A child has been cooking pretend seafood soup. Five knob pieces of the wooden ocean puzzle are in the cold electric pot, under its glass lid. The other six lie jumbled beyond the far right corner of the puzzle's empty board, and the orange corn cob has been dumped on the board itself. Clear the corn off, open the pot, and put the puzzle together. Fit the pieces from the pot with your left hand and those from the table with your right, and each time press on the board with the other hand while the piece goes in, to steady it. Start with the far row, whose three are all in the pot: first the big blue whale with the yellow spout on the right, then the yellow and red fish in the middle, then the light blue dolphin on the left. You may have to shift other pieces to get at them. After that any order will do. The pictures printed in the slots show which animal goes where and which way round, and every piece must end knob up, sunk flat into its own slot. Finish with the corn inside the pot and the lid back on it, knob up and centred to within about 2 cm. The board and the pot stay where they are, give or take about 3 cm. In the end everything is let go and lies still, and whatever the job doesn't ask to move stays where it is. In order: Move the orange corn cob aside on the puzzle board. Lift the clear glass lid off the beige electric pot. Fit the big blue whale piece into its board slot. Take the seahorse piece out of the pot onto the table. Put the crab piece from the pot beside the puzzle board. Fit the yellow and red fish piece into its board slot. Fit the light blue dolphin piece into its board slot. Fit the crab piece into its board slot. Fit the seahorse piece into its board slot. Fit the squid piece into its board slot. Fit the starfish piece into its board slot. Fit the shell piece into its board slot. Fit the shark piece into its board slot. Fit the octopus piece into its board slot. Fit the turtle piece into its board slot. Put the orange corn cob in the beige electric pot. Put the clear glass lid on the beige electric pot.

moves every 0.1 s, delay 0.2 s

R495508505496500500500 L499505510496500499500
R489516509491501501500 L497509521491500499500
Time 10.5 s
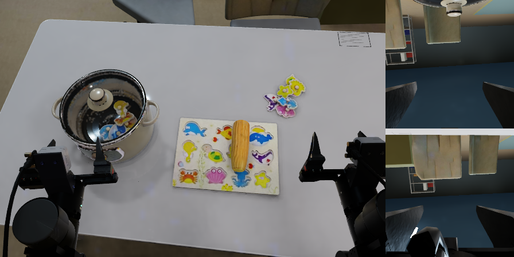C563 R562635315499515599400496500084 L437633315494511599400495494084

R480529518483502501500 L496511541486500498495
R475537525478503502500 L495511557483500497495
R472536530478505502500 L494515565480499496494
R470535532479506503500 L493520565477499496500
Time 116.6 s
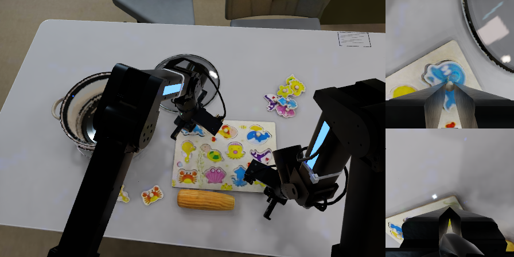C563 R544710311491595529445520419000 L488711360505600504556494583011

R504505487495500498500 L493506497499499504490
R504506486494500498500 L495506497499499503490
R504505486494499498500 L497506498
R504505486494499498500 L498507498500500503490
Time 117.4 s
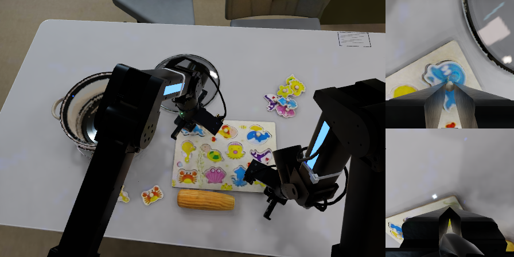C563 R544710311491595529445520419000 L488711360503600503555496583011

R504505486494499499500 L498506498
R504506486494500498500 L498506497
R504506486494500498500 L498506497
R504505486495499498500 L498506497
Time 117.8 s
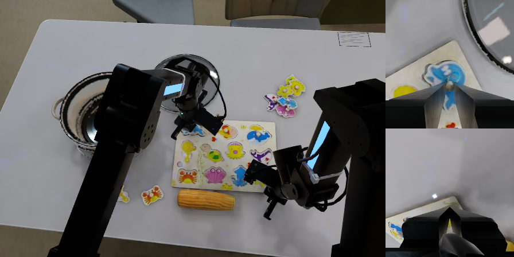C563 R544710311490595530445520419000 L488711360503600503555496583011

R504505486494499498500 L498506497
R504505486494500498500 L498506497
R504506486494500498500 L499504499
R504506486495499499500 L499501500500500500490
R504505486495499499500 L496505495499499501490
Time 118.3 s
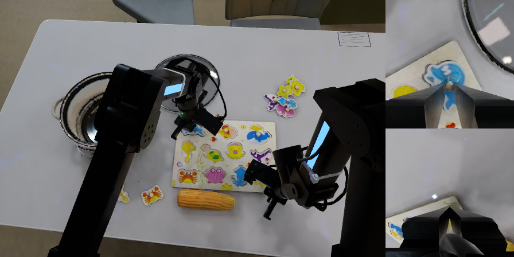C563 R544710311491595529445520419000 L488711360503600503555496583011

R504505487495500499500 L493507492497498502490
R504505486494500498500 L491507493497498502490
R504505486494500498500 L488508493497498503490
R504506486494499498500 L488508494498498503490
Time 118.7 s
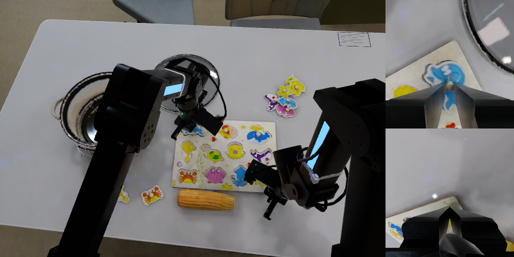C563 R544710311490595530445520419000 L488711360503600504555495583011

R504506486494499498500 L488507495498498502490
R504505486494500498500 L487507495498498502490
R504505486495500499500 L486507495498498503490
R504506486495500499500 L485507494498499504490
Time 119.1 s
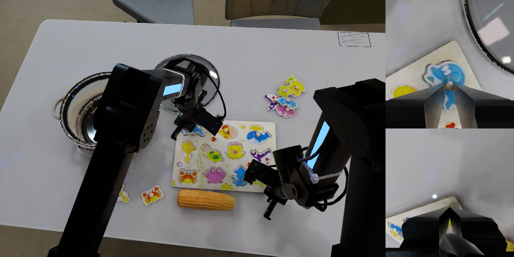C563 R544710311491595529445520419000 L488711360504600504555495583011

R504505486495499498500 L484507494498499504490
R504505487494499498500 L483507494498498505490
R504506486494500498500 L482507494498498505490
R504506486494500498500 L481508494498498505490
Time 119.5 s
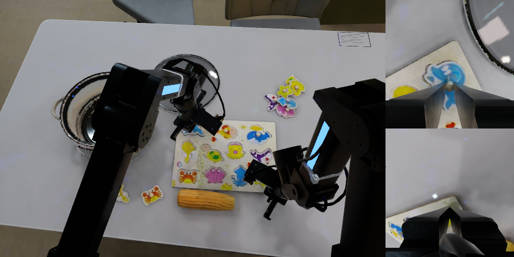C563 R544710311491595530445520419000 L488711360506600504554494584011

R504505487495499499500 L480508494497498505490
R504505487495500499500 L486506496498499505490
R504505486494500499500 L489506497499500505490
R504505486494500498500 L492506497499500505490
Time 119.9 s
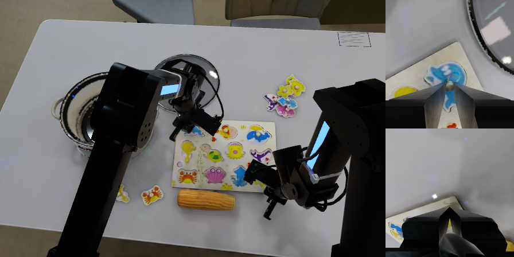C563 R544710311491595530445520419000 L488711360507600503554493584011

R504506486494499498500 L494505498499500505490
R504506486494499498500 L496506498499500504490
R504505486495500498500 L499506497
R504505486495500498500 L500505497
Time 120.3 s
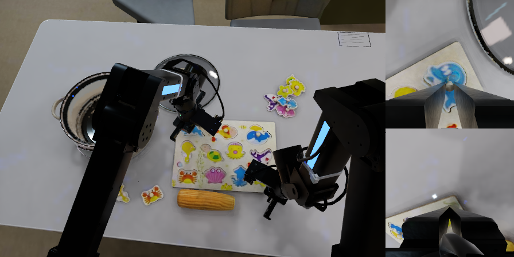C563 R544710311491595529445520419000 L488711360505600503554495584011

R504505486495500498500 L499505496
R504505486494500499500 L498505496
R504506486494500499500 L498505496
R504506486494499499500 L498505496
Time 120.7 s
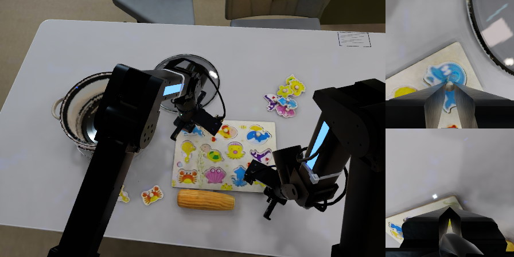C563 R544710311491595530445520419000 L488711360503600502554496584011

R504505486494499498500 L498505496
R504505486494500498500 L498505496
R504506486494500498500 L498505496
R504506486495499498500 L498505496
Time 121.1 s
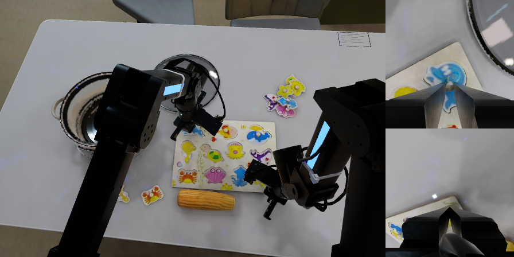C563 R544710311491595529445520419000 L488711360503600502554496584011

R504505486495499499500 L498505496
R504505487495500499500 L499503498500500500514
R504506486494500498500 L500501500500500500507
R504505486494500498500 L500500500500500500510
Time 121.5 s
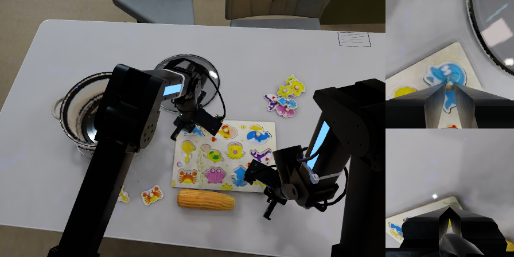C563 R544710311490595530445520419000 L488712360503600503554496584013

R504505486494499498500 L499499499499500500505
R504506486494499498500 L499494499500500501507
R504505486495499499500 L498489497499500501505
R504505486495500499500 L498482497499500501505
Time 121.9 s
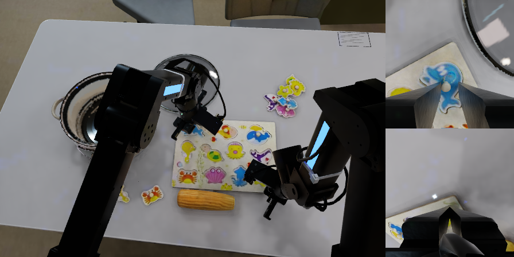C563 R544710311491595529445520419000 L488711361504600504554494584024

R504505486494500499500 L500476500
R504505486494500498500 L501472502501497499500
R504506486494499498500 L499473499500493498500
R504506486494499498500 L494465486498476496500
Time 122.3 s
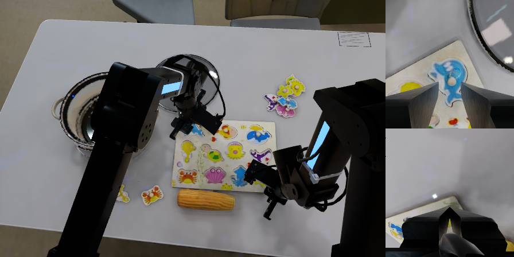C563 R544710311491595530445520419000 L487706359503600502554497584028

R504505486495500498500 L491455476497462494500
R504505486495500498500 L490449472496450493500
R504505486494499498500 L490449470495444492500
R504505486494500499500 L488451467492441493500
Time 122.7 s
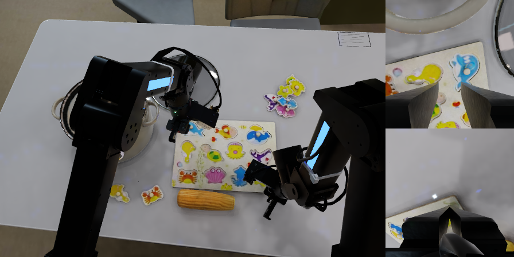C563 R544710311491595530445520419000 L483693350506600500516499599028

R504506486494500499500 L488451466491441493500
R504505486495499499500 L488451465490441494500
R504505486495499499500 L488450465489441494500
R504506486494500498500 L487456466488441495500
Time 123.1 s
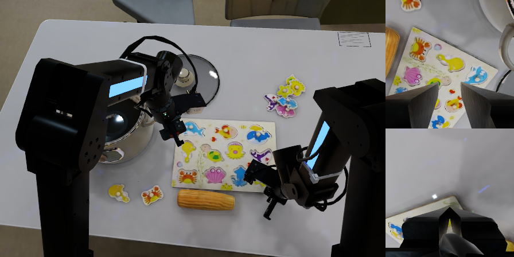C563 R544710311491595530445520419000 L477676336514599496446511583028

R504506486494500498500 L487461467487441496500
R504505486494500498500 L487489471487442499500
R504505486494499498500 L488514476487442501500
R504506486494499498500 L488536481488442502500
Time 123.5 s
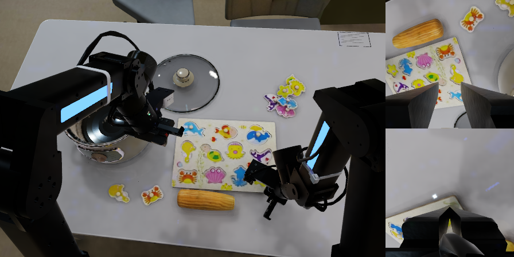C563 R544710311491595530445520419000 L471664322521597491405522522028

R504506486495499498500 L489543487490442503500
R504505486495500499500 L489548490491442503500
R504505487495500499500 L488549491491442504500
R504505486494500498500 L489547493492444504500
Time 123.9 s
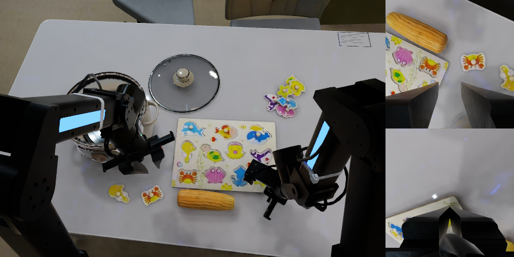C563 R544710311491595530445520419000 L466680313522597488411515458028

R504505486494499498500 L489546494492447504500
R504506486494499498500 L493540500496462503500
R504506486494499498500 L496534504499476502500
R504505486495500499500 L499523509502489501500
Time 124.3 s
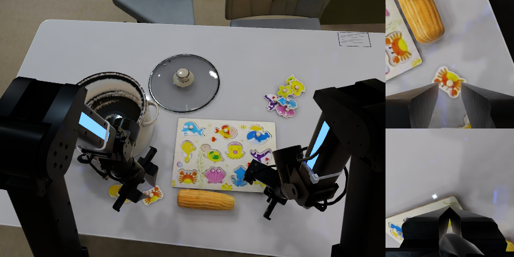C563 R544710311491595529445520419000 L461701305524596488461498408028

R504505486495500499500 L499514508502495501500
R504505486494500499500 L499505507503498501500
R504505486494499498500 L499500505
R504506486494499498500 L499498505
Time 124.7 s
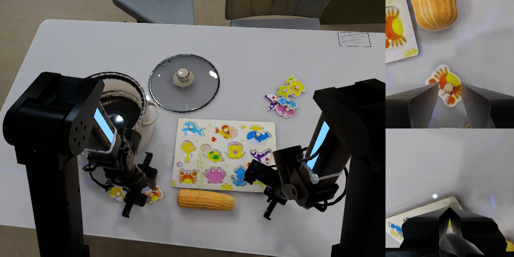C563 R544710311491595530445520419000 L462709307524597491469499405028

R504506486494499498500 L499497504
R504505486495500498500 L499497503
R504505486495500498500 L499498503
R504506486494499498500 L499499503
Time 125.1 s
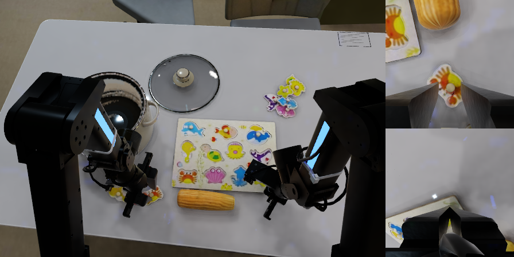C563 R544710311491595530445520419000 L462709308525597492470500405028

R504505486494499499500 L499499502
R504505486494500499500
R504506486494500499500
R504506486494500498500
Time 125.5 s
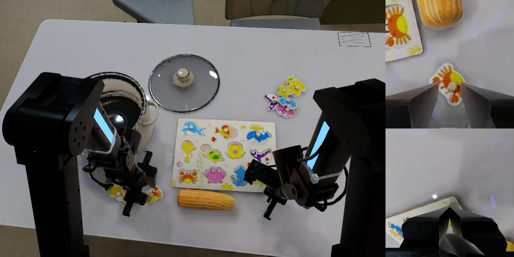C563 R544710311491595530445520419000 L461708308524597493470501405028

R504505486494499498500
R504505486495499498500 L499503499
R504506486495499498500 L499505498500501500500
R504505486495500498500 L498506497
R504505487494500498500 L499506498
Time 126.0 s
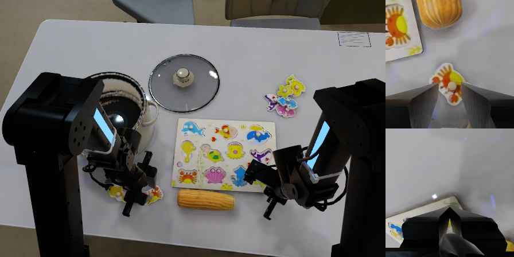C563 R544710311491595530445520419000 L461709308524597493470500405028

R504505486494500499500 L499508499
R504506486494500499500 L499507499
R504506486495499499500 L500507500
R504505486495499499500 L500508500
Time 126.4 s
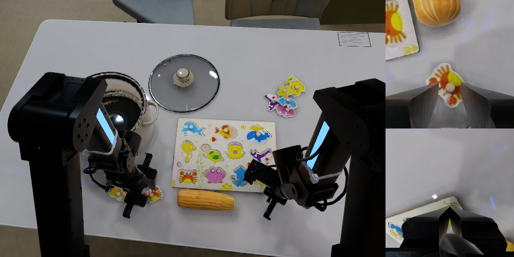C563 R544710311491595529445520419000 L461711308524597493470500405028

R504505487495500498500 L500508499
R504506486494500498500 L500500500
R504505486494499498500 L500500500500500500500
R504505486494499498500
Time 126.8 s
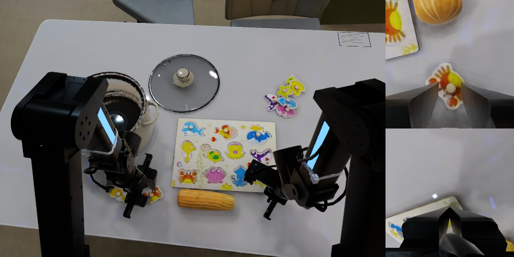C563 R544710311491595530445520419000 L461712308525597493471500404028

R504506486494500499500
R504506486494500499500 L500500499500500500485
R504505486494499498500 L500499499500500500485
R504505487495499498500 L500499499500500500478
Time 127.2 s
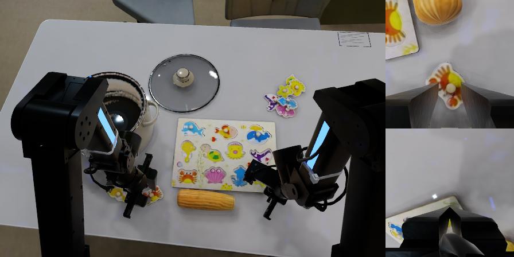C563 R544710311491595530445520419000 L461712308525597493470500405022

R504506486495500498500 L500499500500500500485
R504505486495500498500 L500499500500500500490
R504505487494499498500 L500499500500500500490
R504505486494499499500 L500499500500500500490
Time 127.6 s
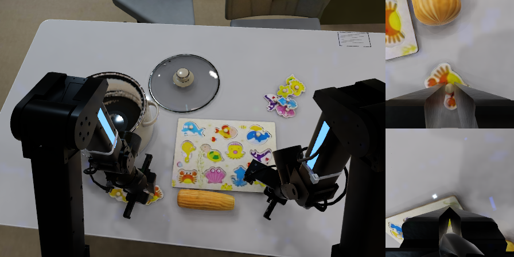C563 R544710311491595530445520419000 L461712308525597493470500405011

R504506486494500499500 L500497500
R504505486495500499500 L500494500
R504505486495500498500 L500490500
R504506486494499498500 L500487498
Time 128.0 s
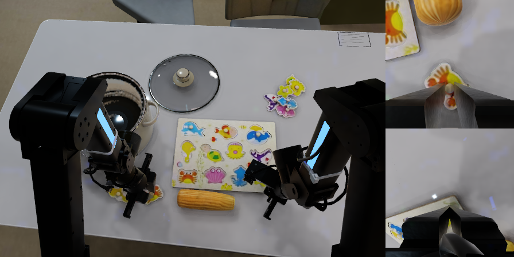C563 R544710311491595530445520419000 L461711308525597494470501405011

R504506486494499498500 L500485498
R504505486494500499500 L499484498
R504505486495500499500 L499490498
R504505486494500498500 L499496498
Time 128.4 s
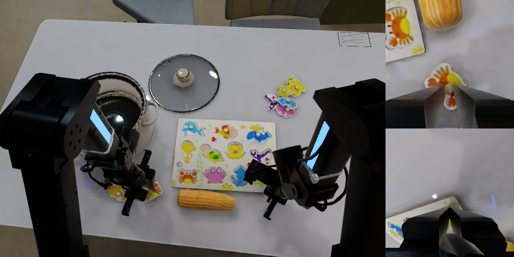C563 R544710311491595530445520419000 L461706308525597494470502405011

R504505487494499498500 L499500498
R504506486494499498500
R504506486495500499500
R504505486495500499500
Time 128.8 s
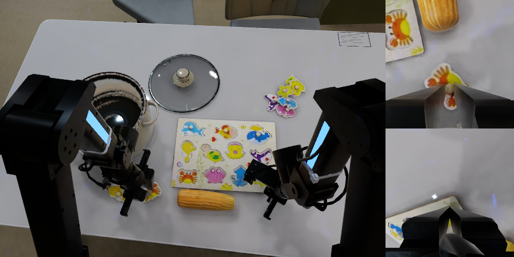C563 R544710311491595529445519419000 L461704307525597493471500404011

R504505487495499499500
R504505487494499498500
R504505486494500498500
R504506486494500498500
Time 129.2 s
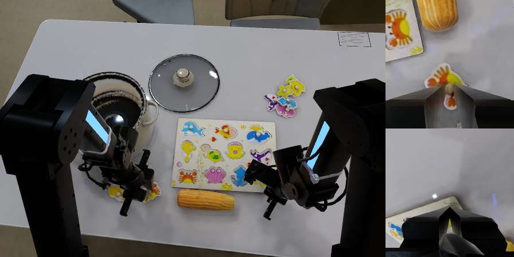C563 R544710311490595530445520419000 L461704307525597493470500405011

R504506486495500498500
R504505486495500498500
R504505487495500499500
R504506486494500499500
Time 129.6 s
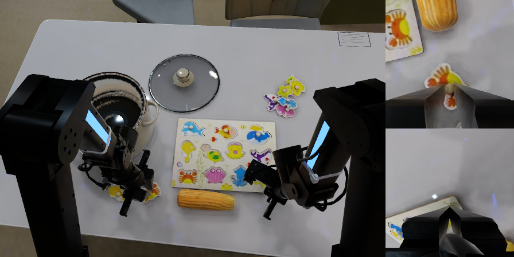C563 R544710311491595530445520419000 L461704307525597493470500405011

R504505486494499499500
R504505486494499498500
R504506486494500498500
R504506486495500498500
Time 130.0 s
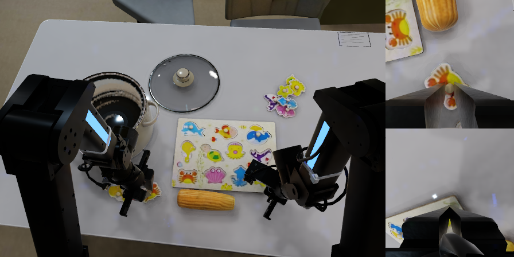C563 R544710311491595529445520419000 L461704307525597493470500405011

R504505486495499498500
R504505487495499499500
R504506486494500499500
R504505486494500499500 L505492503
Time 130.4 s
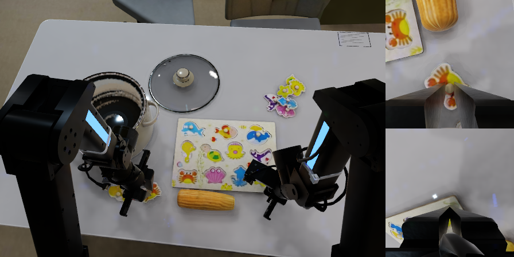C563 R544710311491595530445520419000 L461704307525597493470500405011

R504505486494500498500 L509485506
R504506486494499498500 L525479515500506500490
R504506486494499498500 L537477521500512501490
R504505486495500498500 L547492521499527501490
